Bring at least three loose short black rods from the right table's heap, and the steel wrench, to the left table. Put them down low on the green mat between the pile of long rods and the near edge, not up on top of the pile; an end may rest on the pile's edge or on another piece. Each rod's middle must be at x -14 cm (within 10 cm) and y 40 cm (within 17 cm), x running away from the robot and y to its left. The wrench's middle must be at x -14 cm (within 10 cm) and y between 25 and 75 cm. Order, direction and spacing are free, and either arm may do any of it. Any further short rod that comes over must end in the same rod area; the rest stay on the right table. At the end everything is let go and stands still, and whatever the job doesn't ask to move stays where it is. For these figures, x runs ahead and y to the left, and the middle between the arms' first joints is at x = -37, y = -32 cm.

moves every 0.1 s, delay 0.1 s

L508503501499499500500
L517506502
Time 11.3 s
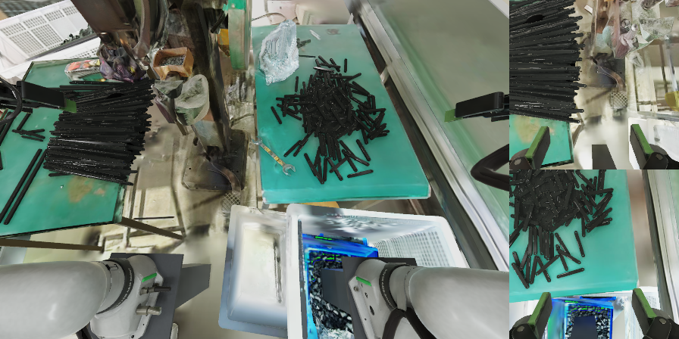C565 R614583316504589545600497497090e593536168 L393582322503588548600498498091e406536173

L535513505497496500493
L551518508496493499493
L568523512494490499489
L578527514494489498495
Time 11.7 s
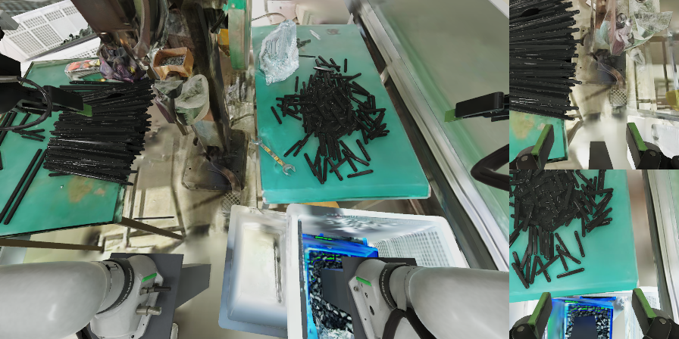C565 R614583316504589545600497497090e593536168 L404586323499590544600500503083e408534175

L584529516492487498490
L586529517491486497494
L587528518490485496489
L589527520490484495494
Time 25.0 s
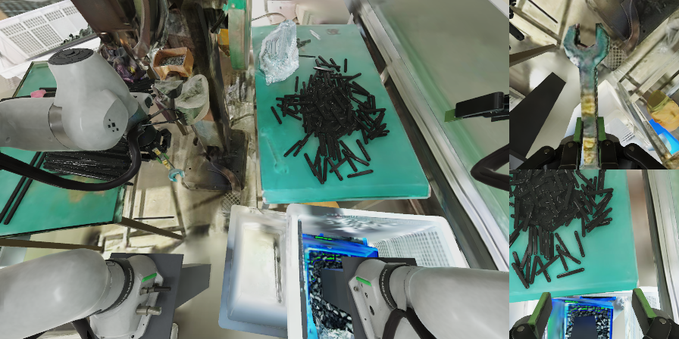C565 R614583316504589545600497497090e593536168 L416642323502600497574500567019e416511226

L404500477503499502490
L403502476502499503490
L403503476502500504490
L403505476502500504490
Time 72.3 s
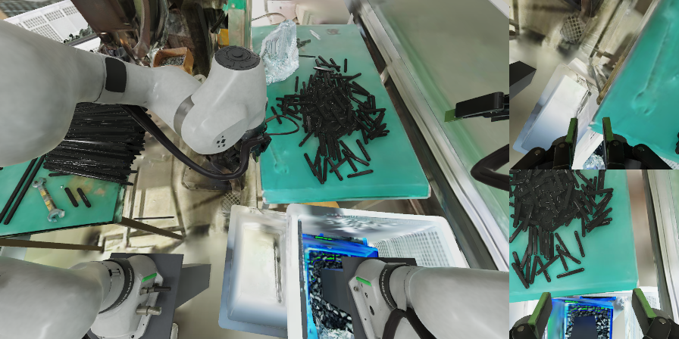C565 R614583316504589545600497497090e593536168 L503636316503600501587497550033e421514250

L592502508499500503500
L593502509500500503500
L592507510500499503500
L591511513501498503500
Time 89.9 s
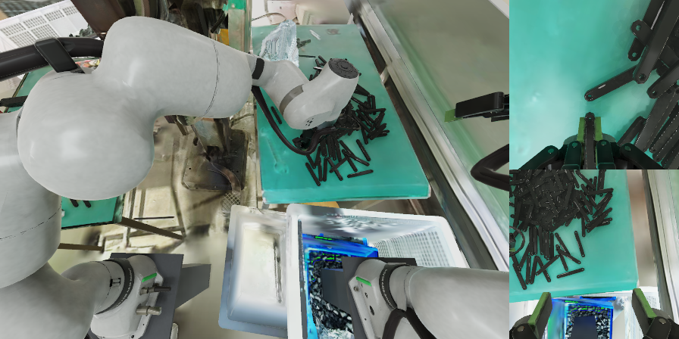C565 R614583316504589545600497497090e593536168 L548656342500600503594499534012e449548286

L496471500496502501490
L498481497496502500490
L499489496495503500490
L499495495495503500490
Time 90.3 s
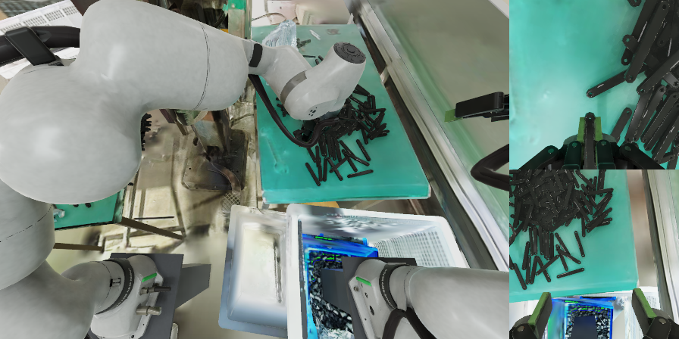C565 R614583316504589545600497497090e593536168 L547649344500600504594498534012e448546284

L499497494495502500490
L499497494495502500490
L499497494495502500490
L499497494495502500490
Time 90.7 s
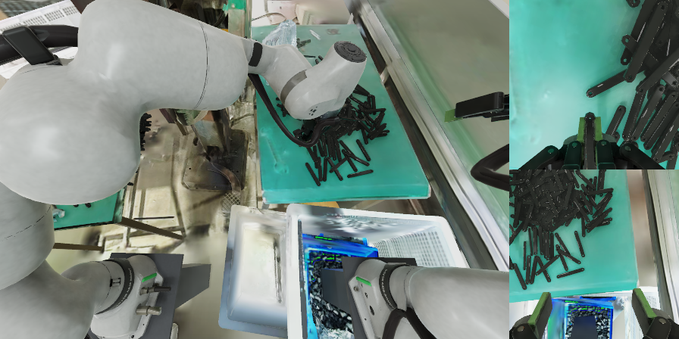C565 R614583316504589545600497497090e593536168 L547649344500600504594499534012e448546284

L499497494495502500490
L499497494495502500490
L500497496496502500490
L500497499497501500490
L501498500
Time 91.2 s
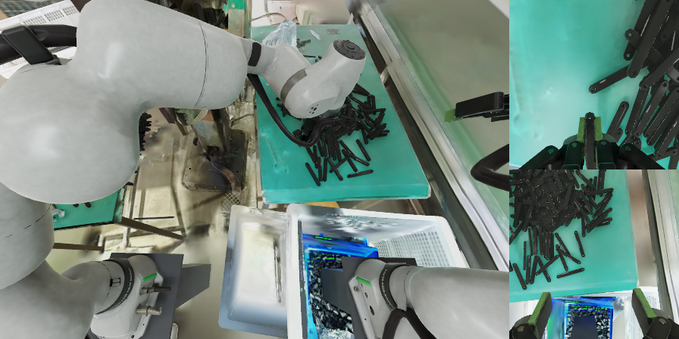C565 R614583316504589545600497497090e593536168 L547649342500600501594500533012e448546285

hold
hold
hold
hold
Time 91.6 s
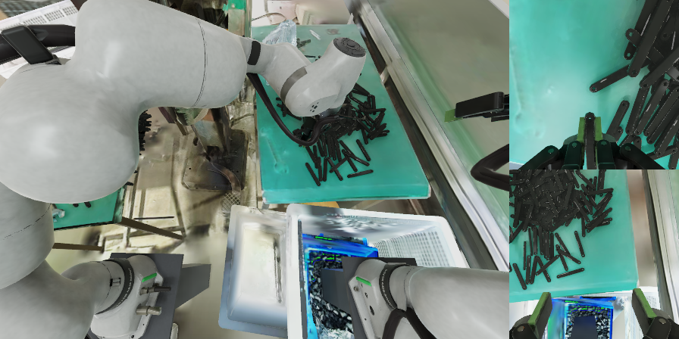C565 R614583316504589545600497497090e593536168 L547649342499600500595501533012e448546285

hold
L501501501
L501502501
L501502501
L501502500
L493501499
L484501497
L464499494
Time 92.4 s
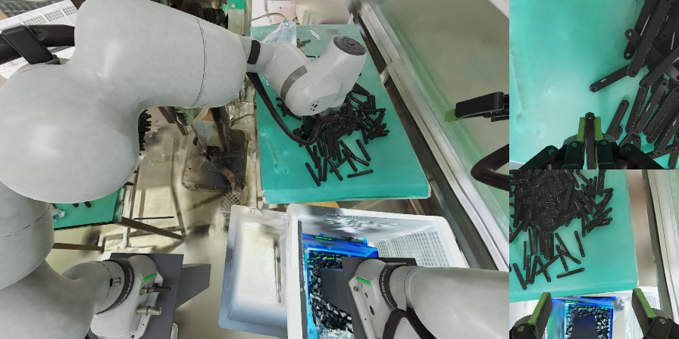C565 R614583316504589545600497497090e593536168 L546648342500600499595501533012e446544285

L446497491500499500490
L426493487501497499490
L411490483502496500490
L401489479503496500490
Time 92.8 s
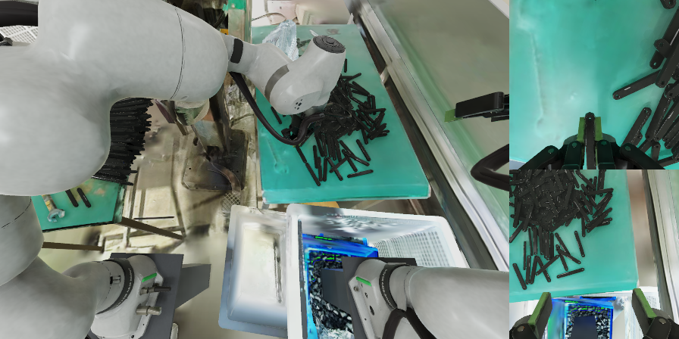C565 R614583316504589545600497497090e593536168 L532649342500600496594501535012e439537283

L396489475504495501490
L394490473504495501490
L394490473504494501490
L395490473504494500490
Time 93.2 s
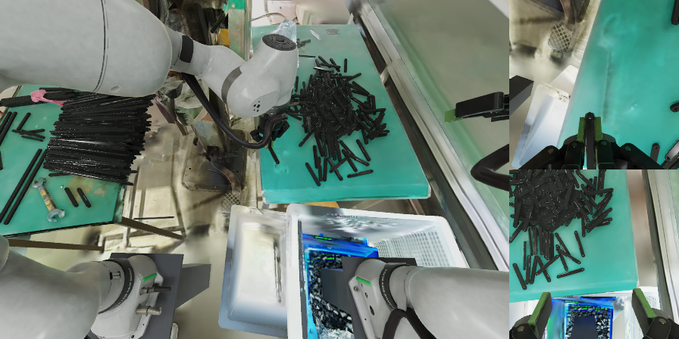C565 R614583316504589545600497497090e593536168 L506647338500600496592502539012e426524273

L395490474505493500490
L396490475505493500490
L396490476505493501490
L397490477506493501490
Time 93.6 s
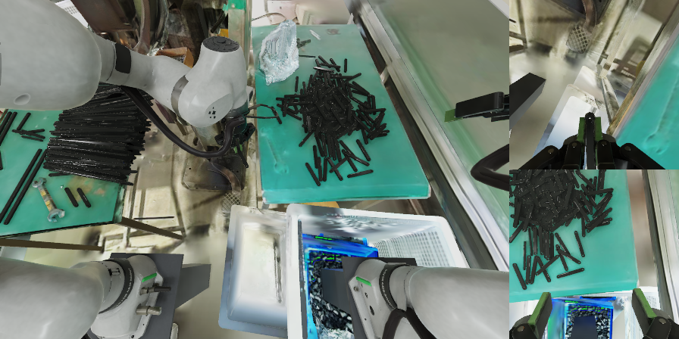C565 R614583316504589545600497497090e593536168 L478645334500600495590502545012e418515258

L398491477506493501490
L400492477506492500490
L401493476505492500490
L403494476505492500490
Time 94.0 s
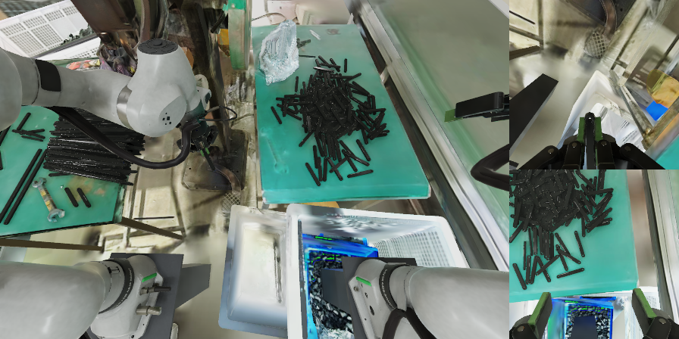C565 R614583316504589545600497497090e593536168 L450643329500600495586502551012e412511242

L405495476505492501490
L407497475505493501490
L408498474505493500490
L408500474505493500490
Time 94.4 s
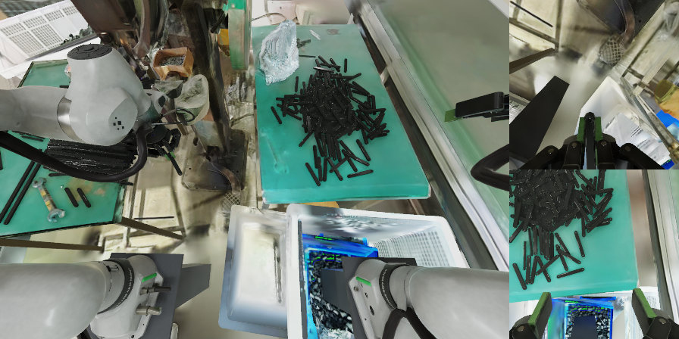C565 R614583316504589545600497497090e593536168 L423642324501600496582502557012e409510231

L408501474505493501490
L409502474504494502490
L409504473504495503490
L411505473504495503490
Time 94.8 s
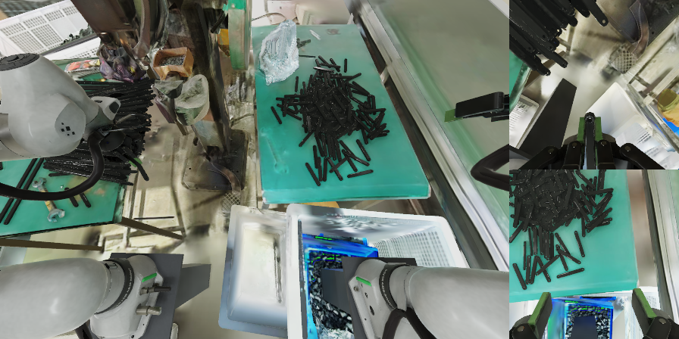C565 R614583316504589545600497497090e593536168 L396643319502600497577500563012e407510224

L411507473503495503490
L413510472503496503490
L414514473502496503490
L420529475502497502490
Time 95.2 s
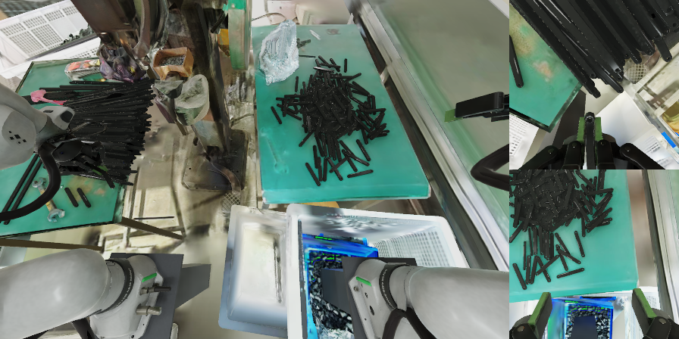C565 R614583316504589545600497497090e593536168 L369644312502600499574499568012e405510224

L425543477501498502490
L443556483
L458564489498500503490
L476561495498501502490
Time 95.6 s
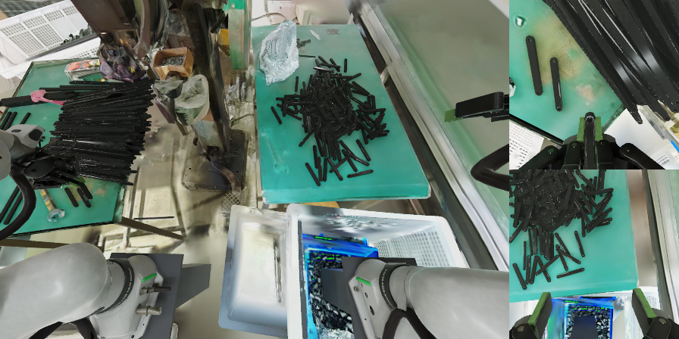C565 R614583316504589545600497497090e593536168 L350655305502600502572498570012e398510235

L487556500
L493544502
L496534503
L498524503
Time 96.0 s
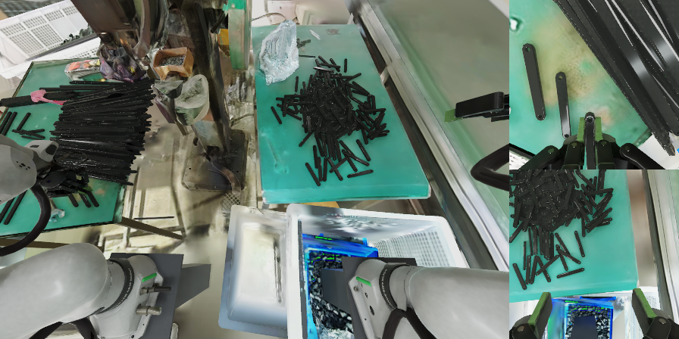C565 R614583316504589545600497497090e593536168 L347669304502600499572499569012e391513250

L500516504
L500510503
L501505503
L501502502
